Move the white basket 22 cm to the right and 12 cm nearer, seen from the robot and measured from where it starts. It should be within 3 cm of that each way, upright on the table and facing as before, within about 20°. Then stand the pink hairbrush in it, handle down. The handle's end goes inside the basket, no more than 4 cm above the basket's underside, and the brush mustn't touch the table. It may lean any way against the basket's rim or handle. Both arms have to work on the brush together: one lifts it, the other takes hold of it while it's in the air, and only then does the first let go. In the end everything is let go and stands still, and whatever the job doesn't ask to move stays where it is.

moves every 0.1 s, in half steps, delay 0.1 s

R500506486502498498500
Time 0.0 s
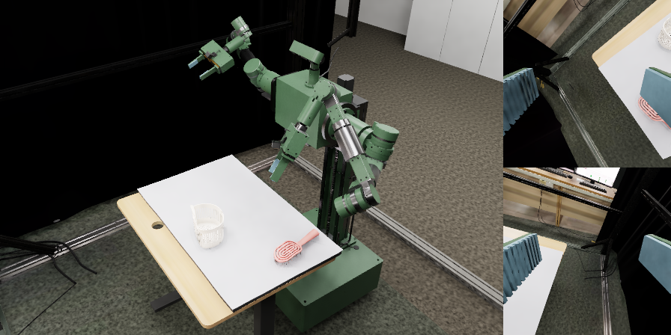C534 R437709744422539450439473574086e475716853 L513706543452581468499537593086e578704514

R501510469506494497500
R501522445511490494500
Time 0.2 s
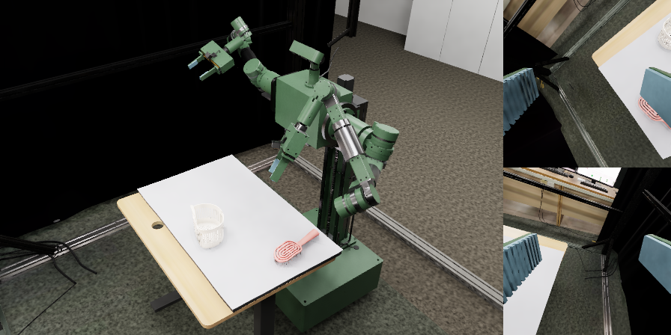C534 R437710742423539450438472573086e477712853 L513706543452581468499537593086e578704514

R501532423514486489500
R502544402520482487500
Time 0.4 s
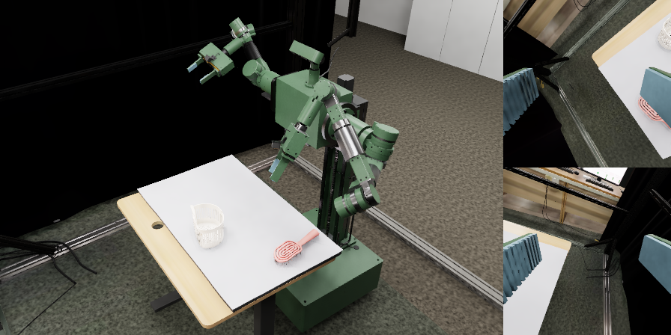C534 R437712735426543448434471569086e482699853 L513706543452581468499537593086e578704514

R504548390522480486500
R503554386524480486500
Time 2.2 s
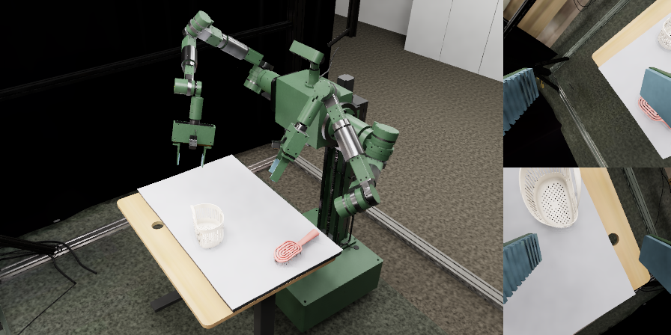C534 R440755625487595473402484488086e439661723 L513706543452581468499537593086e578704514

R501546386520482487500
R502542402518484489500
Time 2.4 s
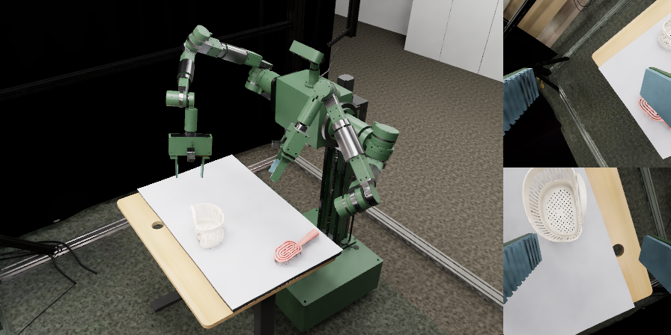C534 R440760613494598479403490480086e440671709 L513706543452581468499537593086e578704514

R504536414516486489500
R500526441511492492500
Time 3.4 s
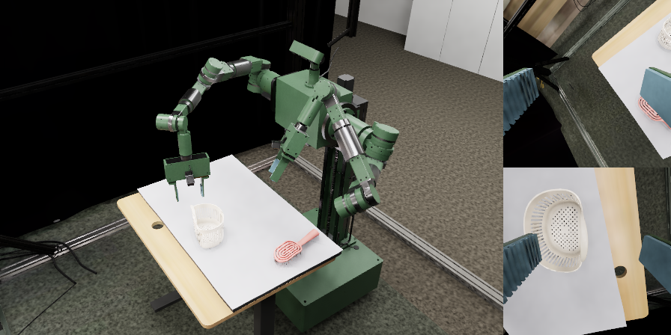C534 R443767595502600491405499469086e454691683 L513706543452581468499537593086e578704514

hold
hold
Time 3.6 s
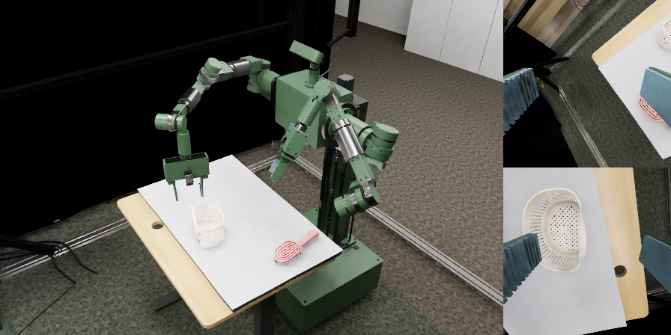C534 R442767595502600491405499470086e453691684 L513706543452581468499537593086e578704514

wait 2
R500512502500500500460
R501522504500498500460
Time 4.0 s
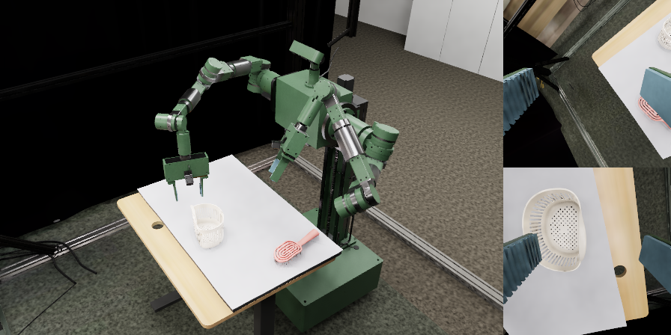C534 R442767595502600491405499469078e453691684 L513706543452581468499537593086e578704514

R503542508502496500468
R505560507500496500487
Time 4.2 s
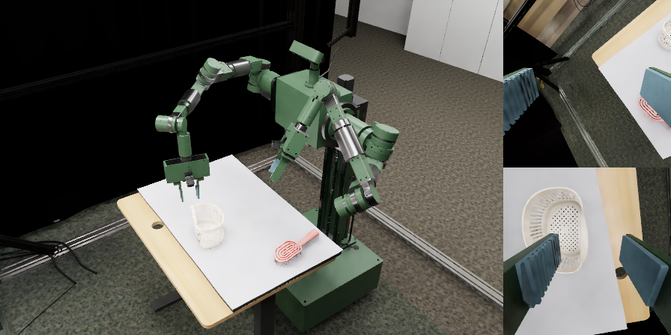C534 R443770596503600491405500468048e452692684 L513706543452581468499537593086e578704514

R505562507500496500494
R501556508
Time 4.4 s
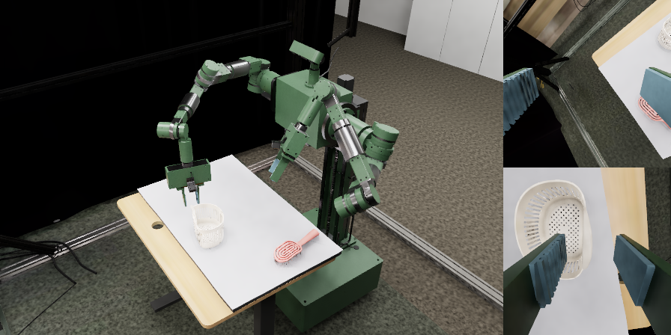C534 R444777596503600491406500466041e450694685 L513706543452581468499537593086e578704514

R501544504
R500536500
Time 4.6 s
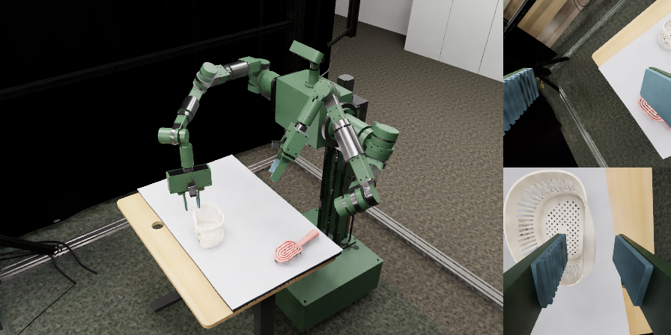C534 R444782597503600491406500466040e449697685 L513706543452581468499537593086e578704514

R500526500
R500518500e492520501
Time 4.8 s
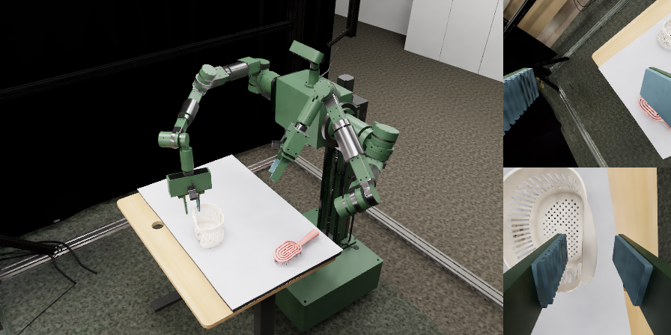C534 R444786597503600491406500466040e449699685 L513706543452581468499537593086e578704514

R500508500500500500460e492516501
R500504500500500498460
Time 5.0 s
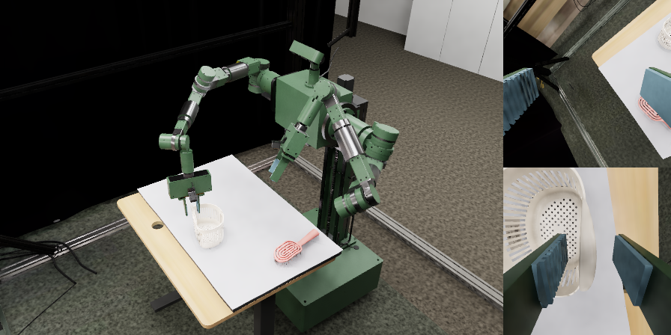C534 R443787597503600491406499466031e448700685 L513706543452581468499537593086e578704514

R498500500500500500477
R500500500500500500489
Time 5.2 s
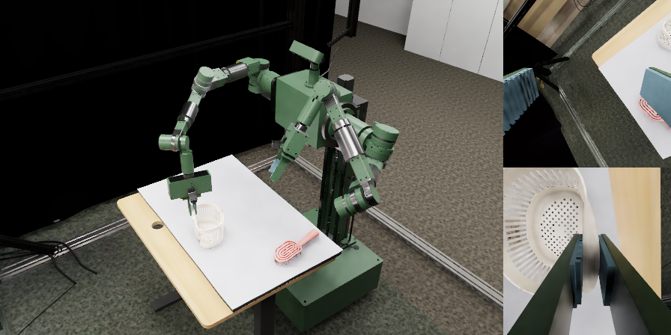C534 R444788597503600491406500466011e448701685 L513706543452581468499537593086e578704514

R500500500500500500489
R500500500500500500489
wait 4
R501494504 L505512505502496500500
R499488508 L508524511504494497500
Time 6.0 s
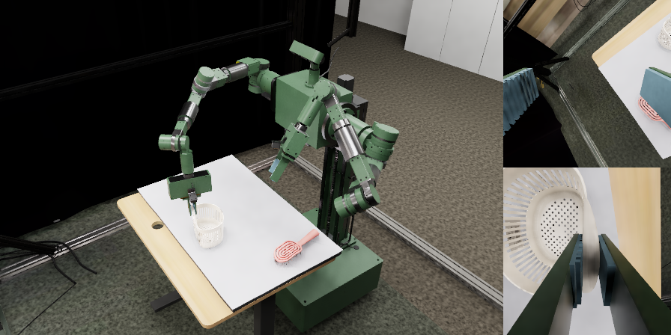C534 R444788597503600491406500466011e447701685 L514707543452581468499536593086e578704514

R496476515 L516548524509488494500e525490494
R497466521 L524570535513482492500e533486492
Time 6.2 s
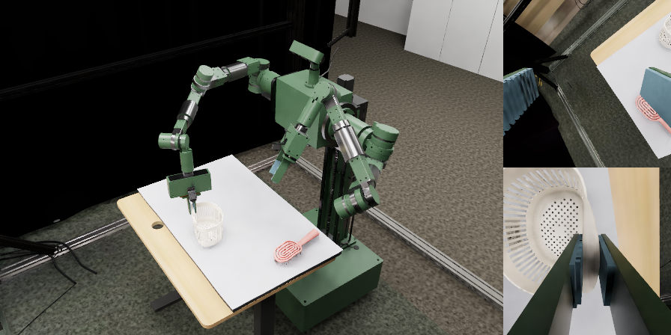C534 R443786598503600491406500465011e447699686 L515710545454583468496534594086e579704514

R496470537 L531586541514478489500
R493476554 L534598547516474489500
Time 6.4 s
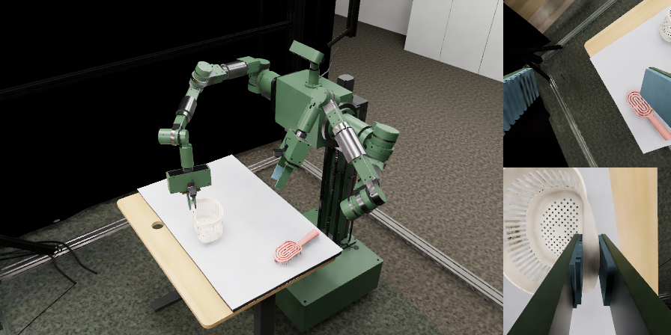C534 R443783601503600491406500465011e444696689 L518719549459586469489529595086e582704513

R489486571 L534606549516474487500e510506496
R490496585 L535604551516474489500e513500496
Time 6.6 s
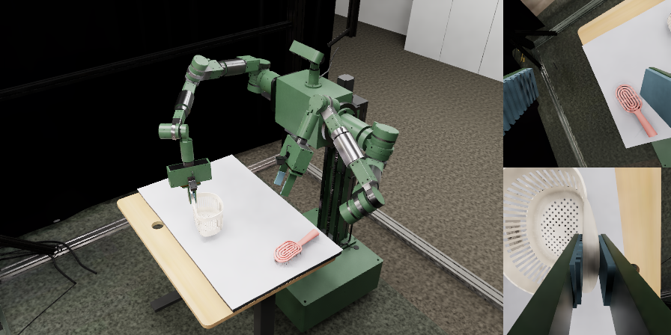C534 R443781608503600491406500465011e440692695 L521730554466589471480524595086e581706513

R490498589 L536602549518474489500
R486496589 L537604551518474487500
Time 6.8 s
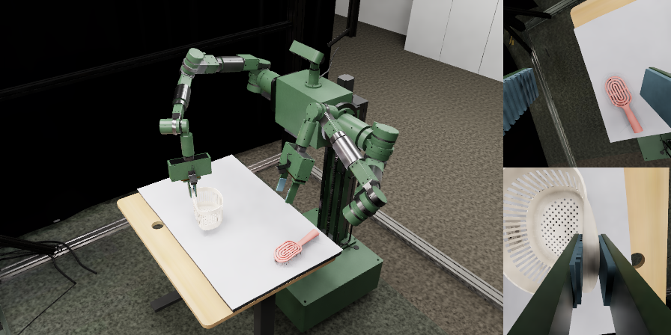C534 R442781617503600491406500465011e435687703 L525740560472592473471518594086e582706513

R486498589 L537604551518474487500
R488498589 L537604551518474489500e490544500
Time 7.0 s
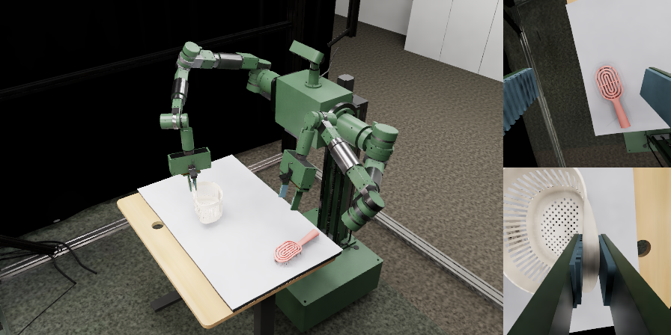C534 R441780626504600491406500465011e430684712 L529751565479595477462513591086e581711513

R490498587 L535602551518474489500e492550501
R488498587 L535602551518474489500
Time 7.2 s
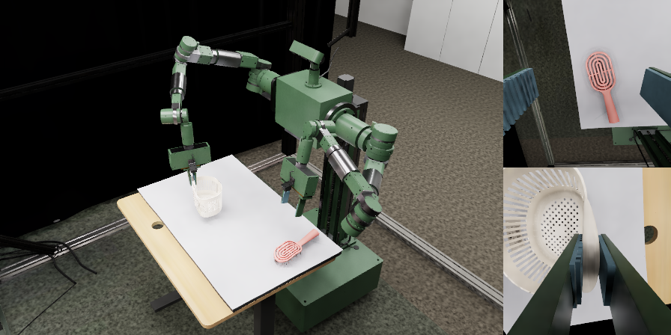C534 R440780636504600491406500465011e427681720 L533763570485597482453509588086e580716513

R489502583 L535602551518474489500
R490504577 L537602551518474487500
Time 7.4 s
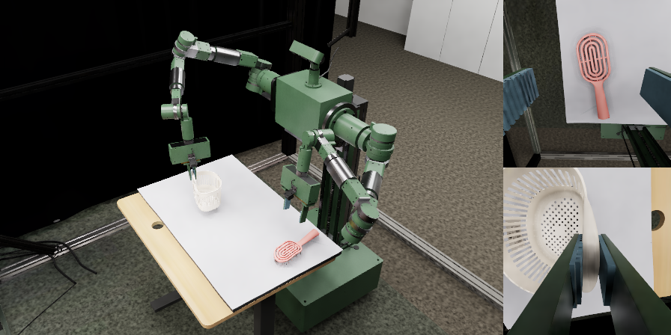C534 R439781645503600491406500465011e425679728 L536774576490599488444505583086e579723513

R492510562 L534592545516476489500
R494518550 L527578540513480492500
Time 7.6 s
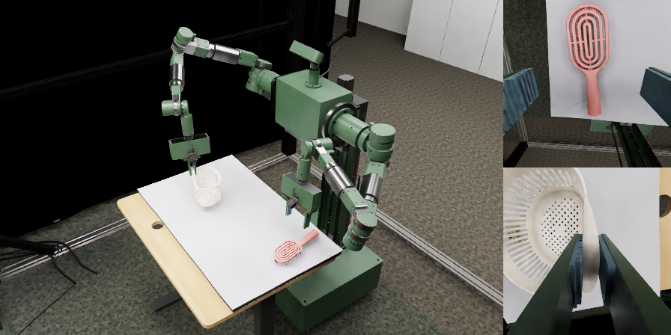C534 R438781653503600491406500465011e423677735 L540784581495600494437502577086e579730513

R495516533 L519556527509486494500e506564509
R497510519 L513536518505492495500e508550509
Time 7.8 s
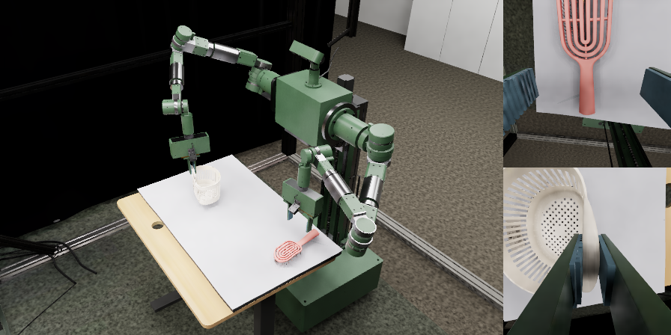C534 R438783658503600491406500465011e422677739 L542792585498600498432501573086e580737514

R499504508 L506516509
L502504502
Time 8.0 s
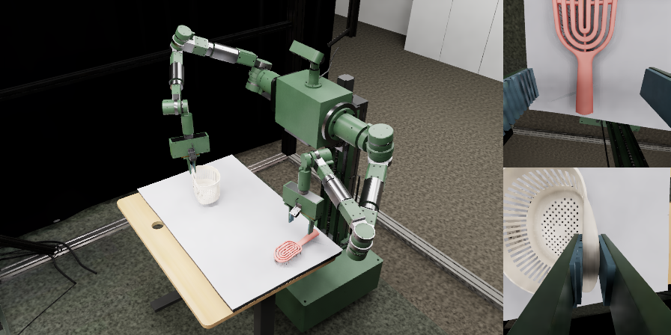C534 R437784660503600491406500465011e421677740 L544795586500600499430500571086e580741515

hold
hold
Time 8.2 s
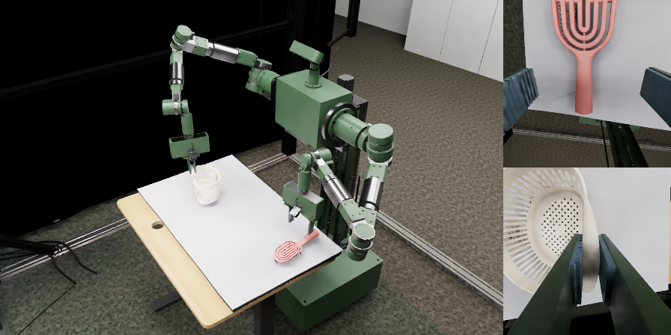C534 R437784660503600491406500466011e421677740 L544795587500600500430500571086e580741515

R500504500
R500506500
R500510500
R500516500
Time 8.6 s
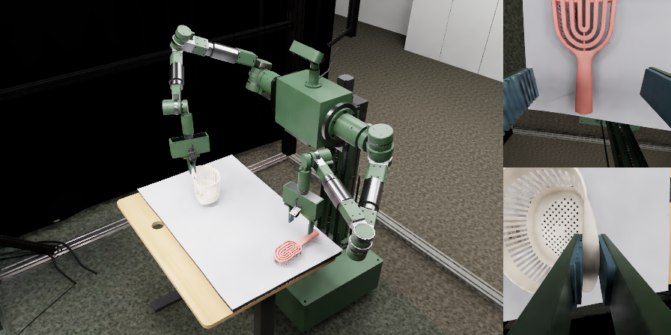C534 R437785659503600491406500466011e421678740 L544795587500600500430500571086e580741515

R500514500
R500508500
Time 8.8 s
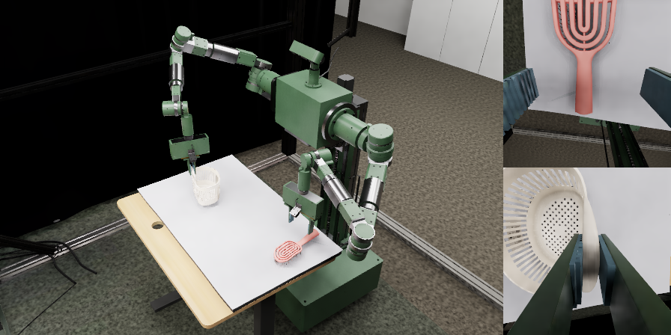C534 R437786659503600491406500466011e421678740 L544795587500600500430500571086e580741515

R500504500
hold
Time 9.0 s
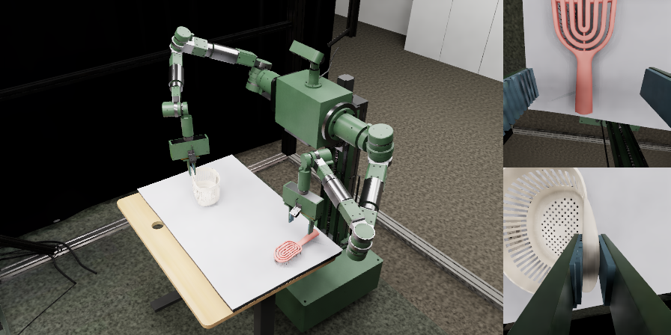C534 R437787660503600491406500466011e421679740 L544795587500600500430500571086e580741515

hold
hold
R500500500500500500528 L502512502500500500464
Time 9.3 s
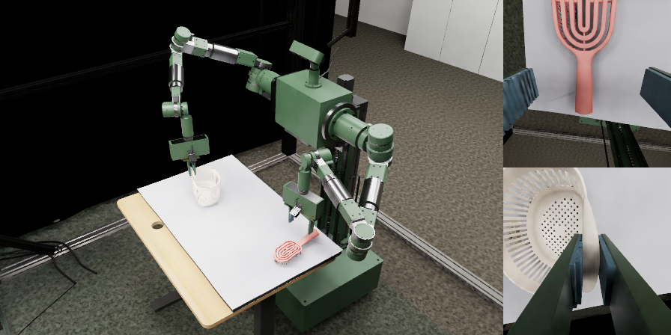C534 R437787660503600491406500466011e421679740 L544795587500600500430500571086e580742515

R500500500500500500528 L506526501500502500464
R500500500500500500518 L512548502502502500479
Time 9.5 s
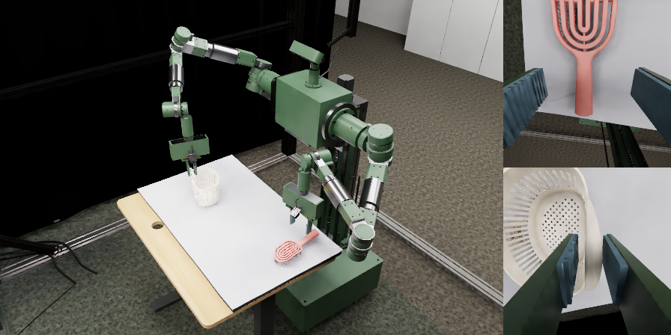C534 R437787660503600491406500466030e421679740 L544797587500600499430500571062e581743515

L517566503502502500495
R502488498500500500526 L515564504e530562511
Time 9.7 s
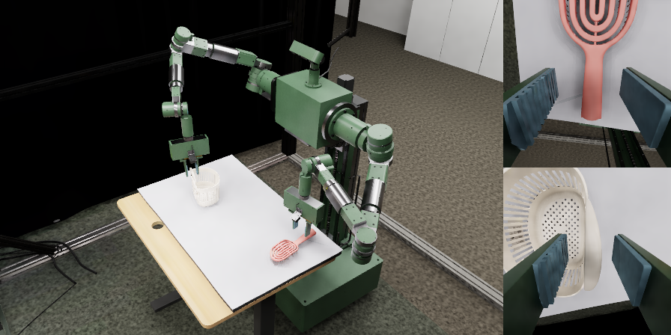C534 R437787660503600491406500466039e421679740 L545803587500600500430500572051e584747516

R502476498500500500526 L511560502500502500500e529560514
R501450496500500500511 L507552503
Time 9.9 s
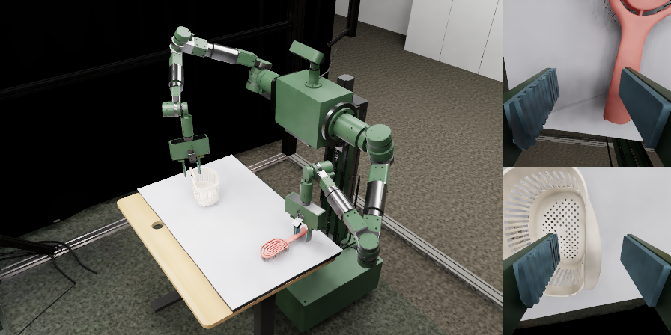C534 R437786660503600491406500466059e421678740 L546810587500600500431500573050e587753517

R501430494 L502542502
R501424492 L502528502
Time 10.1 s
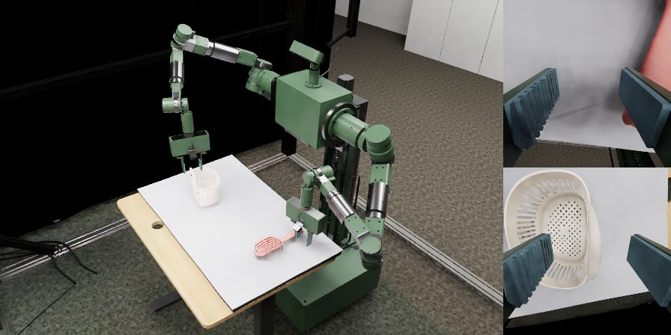C534 R438780659503600491406500466065e422675741 L547815587500600500432500573050e589757518

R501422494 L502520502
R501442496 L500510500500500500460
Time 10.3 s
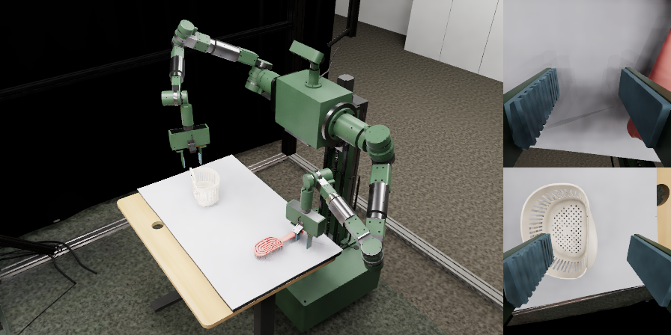C534 R438772658503600491406500466065e424672742 L547817587500600500432500573050e590759518

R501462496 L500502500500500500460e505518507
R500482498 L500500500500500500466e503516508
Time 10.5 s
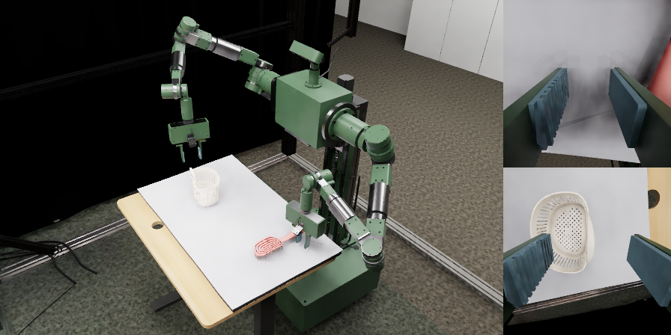C534 R438766658503600491406500466065e425669743 L547818587500600500431500573024e591760518

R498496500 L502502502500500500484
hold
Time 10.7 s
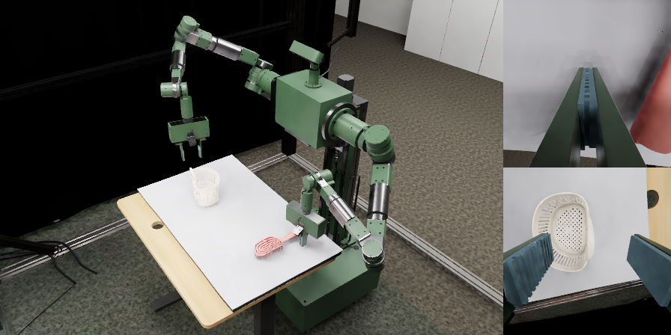C534 R438765658503600491406500466065e426669743 L547818587500600500431500573000e592761519

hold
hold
